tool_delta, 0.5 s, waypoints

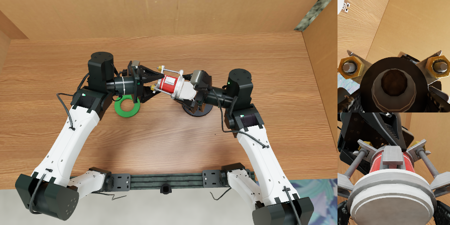R 33 587 280, -92 20 34, 34 -7 94, 73. L -37 579 294, 93 28 21, 18 -89 41, 57. Camera 907, -1 95 32, 100 1 0

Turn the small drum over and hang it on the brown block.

R501500499500500500460 L499501500500499500523
